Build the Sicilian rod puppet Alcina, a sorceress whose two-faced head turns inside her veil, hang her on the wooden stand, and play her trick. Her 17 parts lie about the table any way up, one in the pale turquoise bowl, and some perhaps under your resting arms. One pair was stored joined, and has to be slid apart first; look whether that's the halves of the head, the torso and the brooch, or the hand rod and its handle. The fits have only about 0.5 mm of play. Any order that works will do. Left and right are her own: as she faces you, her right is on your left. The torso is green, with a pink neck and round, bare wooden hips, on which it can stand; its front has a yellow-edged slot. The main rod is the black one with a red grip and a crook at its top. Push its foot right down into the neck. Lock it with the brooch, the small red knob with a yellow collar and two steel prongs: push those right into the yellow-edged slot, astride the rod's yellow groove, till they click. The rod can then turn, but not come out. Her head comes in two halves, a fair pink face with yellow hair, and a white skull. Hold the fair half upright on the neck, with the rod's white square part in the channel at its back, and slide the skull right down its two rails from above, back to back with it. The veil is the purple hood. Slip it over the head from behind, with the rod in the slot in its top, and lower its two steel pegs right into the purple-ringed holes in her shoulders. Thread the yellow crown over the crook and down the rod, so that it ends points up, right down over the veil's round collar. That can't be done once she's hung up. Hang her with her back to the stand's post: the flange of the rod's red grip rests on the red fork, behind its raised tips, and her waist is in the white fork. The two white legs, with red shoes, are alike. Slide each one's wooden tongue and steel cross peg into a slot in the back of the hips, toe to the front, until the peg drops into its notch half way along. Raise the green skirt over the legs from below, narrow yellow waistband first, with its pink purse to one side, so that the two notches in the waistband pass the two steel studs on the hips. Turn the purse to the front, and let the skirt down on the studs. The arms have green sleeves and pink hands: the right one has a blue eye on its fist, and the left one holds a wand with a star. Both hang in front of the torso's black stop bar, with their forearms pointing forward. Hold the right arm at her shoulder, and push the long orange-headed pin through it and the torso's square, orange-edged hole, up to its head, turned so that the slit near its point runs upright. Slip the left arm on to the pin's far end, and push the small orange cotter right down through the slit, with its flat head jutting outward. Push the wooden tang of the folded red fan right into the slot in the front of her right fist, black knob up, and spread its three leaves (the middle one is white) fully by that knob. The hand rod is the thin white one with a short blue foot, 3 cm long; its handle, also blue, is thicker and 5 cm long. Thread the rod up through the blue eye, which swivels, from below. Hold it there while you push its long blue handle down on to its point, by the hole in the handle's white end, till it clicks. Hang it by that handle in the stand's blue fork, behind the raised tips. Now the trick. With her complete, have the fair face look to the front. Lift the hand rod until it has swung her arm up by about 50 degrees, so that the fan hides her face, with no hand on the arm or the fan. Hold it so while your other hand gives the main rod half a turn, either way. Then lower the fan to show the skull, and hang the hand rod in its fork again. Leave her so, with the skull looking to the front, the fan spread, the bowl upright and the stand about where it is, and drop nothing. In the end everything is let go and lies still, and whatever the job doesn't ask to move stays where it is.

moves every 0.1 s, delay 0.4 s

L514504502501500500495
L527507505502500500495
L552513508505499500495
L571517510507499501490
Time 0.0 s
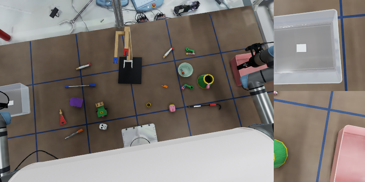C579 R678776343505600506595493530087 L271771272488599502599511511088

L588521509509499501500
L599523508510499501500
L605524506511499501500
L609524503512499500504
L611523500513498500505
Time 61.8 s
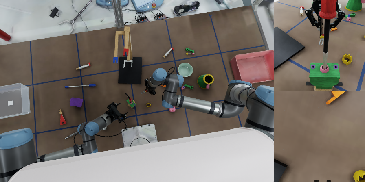C579 R512817308481597486550497413016 L471800274555570545563500423083

R486500488
R493500493
R496500496
R498499498
hold
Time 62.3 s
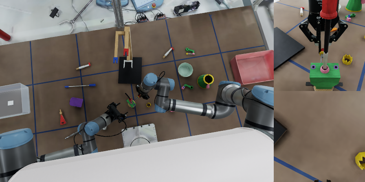C579 R500817299481597483564499423016 L471800274556570545563500423083

hold
hold
hold
L504503503
L508506506
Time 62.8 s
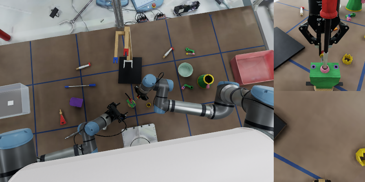C579 R498817297481597483564499424016 L471800274555570545563500423083

L512510509
L513513512
L514513513
L511511511
L511510511
L511510510
L511510510
L511510510
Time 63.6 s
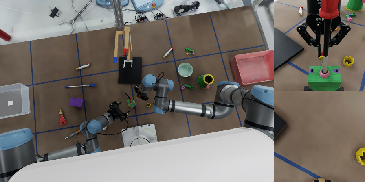C579 R498817297481597483564499424016 L475803277555570545563500423083

L510509510
L509509509
L507507507
L506507506
L505507505
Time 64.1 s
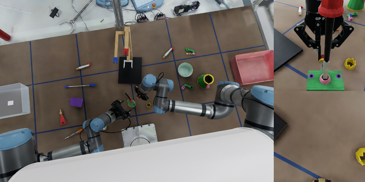C579 R498817297481597483564499423016 L478806280555570545563500423083

L505507505
L505507505
L505506505
L504506505
L504505504
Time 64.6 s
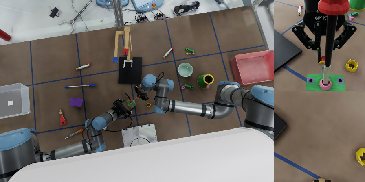C579 R498817297481597483564499424016 L480808282555570545563500423083

L503505504
L503505504
L503505503
L502504503
L502504503
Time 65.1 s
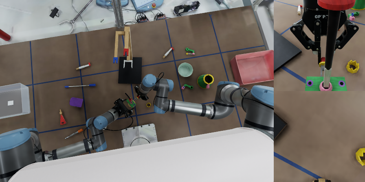C579 R498817297481597483564499424016 L482809283555570545563500423083

L502504503
L502504503
L502504503
L502503503
L502503502
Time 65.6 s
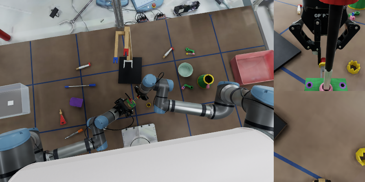C579 R498817297481597483564499424016 L483810283555570545563500423083

L502503502
L502504502
L502504503
L501503502
L500502502
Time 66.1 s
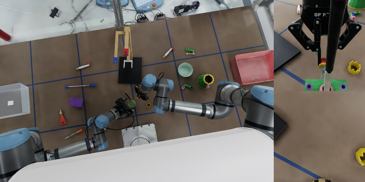C579 R498817297481597483564499424016 L483811284555570545563500423083

L500502502
hold
L500501501500501500460
L500501501500501500460
L500500500500500500460
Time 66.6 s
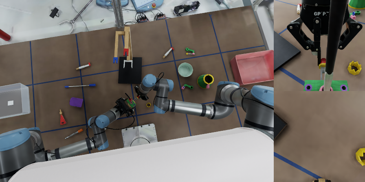C579 R498817297481597483564499424016 L484812284555570545563500423083

hold
L500500500500500500460
L500500500500500500460
L500500500500500500460
L500500500500500500460
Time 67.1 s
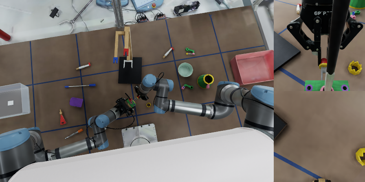C579 R498817297481597483564499424016 L484812285556570545563500422075

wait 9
R501500500
R500500499
R499500498
R498500498
R498500498
R498500498
R497500498
R497500497
R497500497
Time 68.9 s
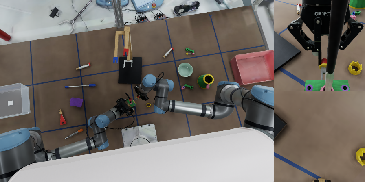C579 R498817297481597483564499424016 L484812285556570545563500422069

R497500498
R497500498
R498500498
R497500498
R497500498
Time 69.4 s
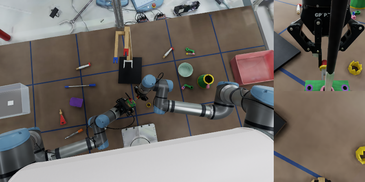C579 R498817296481597483564499424016 L484812285556570545563500422069

R497499498
R496499497
R496499497
R496499497
R495499497
R495499497
R495499497
R496499498
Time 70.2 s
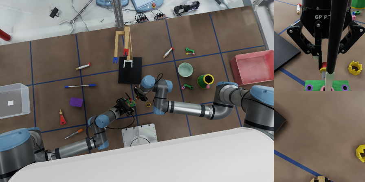C579 R497817295481597483564499423016 L484812285556570545563500422069

R496499498
R496499498
R496499498
R496499498
R496499498
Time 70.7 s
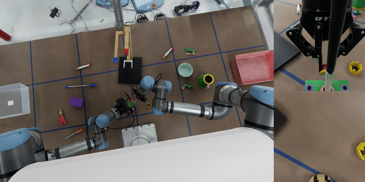C579 R496817294481597483564499424016 L484812285556570545563500422069

R496499498
R496499498
R496499498
R496499498
R496499498
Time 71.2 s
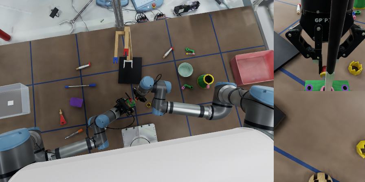C579 R495817294481597483564499424016 L484812285556570545563500422069

R496499498
R497499498
R497499498
R497499498
R497500498
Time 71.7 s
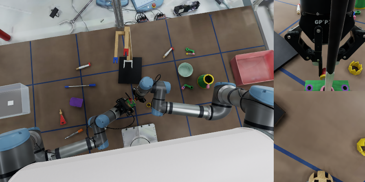C579 R494817293481597483564499424016 L484812285556570545563500422069

R496500498
R497500499
R497499499
R497499499
R497499499
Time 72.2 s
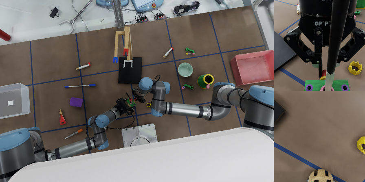C579 R493817292481597483564499423016 L484812285556570545563500422069

R497499499
R497499498
R500500500
R500500500
hold
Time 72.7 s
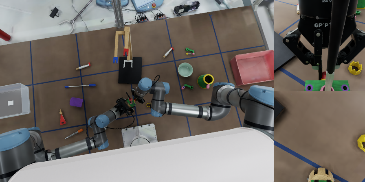C579 R492817292481597483564499424016 L484812285556570545563500422069

hold
R500500500
R499500499
R499500498
R498500498
R498500498
R498500498
R498500498
R498500498
R498500498
R498500499
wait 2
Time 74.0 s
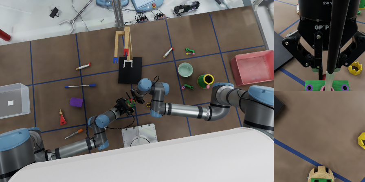C579 R491817291481597483564499424016 L484812285556570545563500422069

hold
R500500500
hold
R501500500
hold
R501500500500500500514 L500500500500500500514
R501499500500500500514 L500500500500500500513
R501499500500500500514 L500500500500500500513
R501499500500500500514 L500500500500500500513
R501500500500500500510 L500500500500500500513
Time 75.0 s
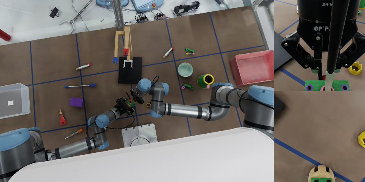C579 R491817291481597483564499423016 L484812285556570545563500422069

hold
hold
hold
hold
hold
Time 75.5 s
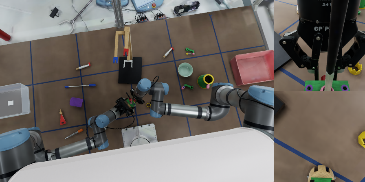C579 R491817290481597483564499423029 L484812285556570545563500422082

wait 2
R501492502 L495494496
R503484503 L491489493
R505470506 L483479486
R508459509 L476471481
R507465507 L480475484
R505474505 L485481488
R503485503 L491489493
R502492502 L495495496
R501496502 L497498498
R501499502 L498499499
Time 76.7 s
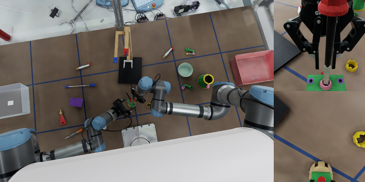C579 R493809292481597483564499423029 L479806281556570545563500422082

hold
hold
hold
hold
hold
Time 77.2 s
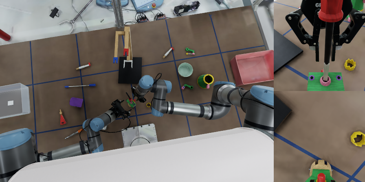C579 R493806292481597483564499423029 L478804280556570545563500422082

R513501499498497501530
R527501498497494501530
R550499498493487503530
R568494498490481504530
R584490498487475506519
R594487499484470507500
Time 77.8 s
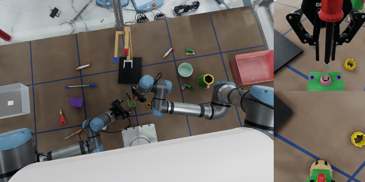C579 R494806292481597483565499424029 L477804280556570545563500422082

R599485499482466508500
R601484499481464508500
R596486498481464509500
R590488498481465509500
R582493495481466509500
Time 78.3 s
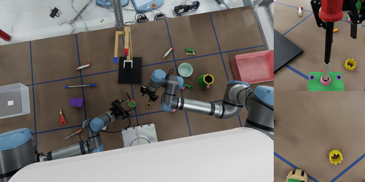C579 R515805292482593468579494439059 L477804280556570545563500422082

R575498493482467508500
R569510486482467508500
R564520479482467508500
R549532473485473507500
R537542469488479505500
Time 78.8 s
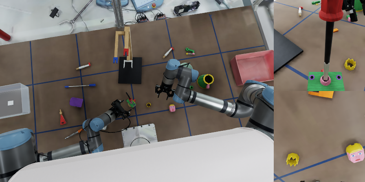C579 R542803292491585448595492471060 L477804280556570545563500422082

R522535473491486503500
R513525481495492502500
R506515488497495501500
R503507493
R501504496
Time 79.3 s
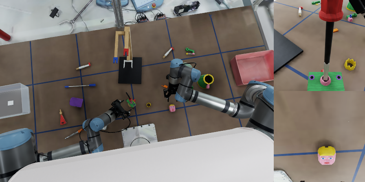C579 R560808287504574433600498504060 L477804280556570545563500422082

R501502498
hold
hold
hold
hold
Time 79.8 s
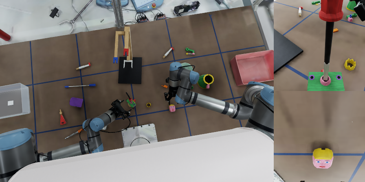C579 R563814282508571430599500512060 L477804280556570545563500422082

hold
R499504497
R500509494
R500514491
R502518489
R502520488
R502516490
R502516490
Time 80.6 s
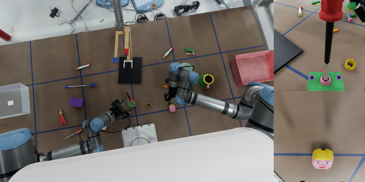C579 R563815281508571430599500512060 L477804280556570545563500422082

R502515491
R502515491
R502515491
R502514492
R501513492
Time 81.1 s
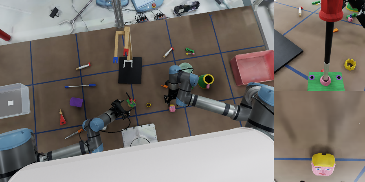C579 R564820279508571430599500512060 L477804280556570545563500422082

R501510494
R501508494
R502507494
R502507494
R502507494
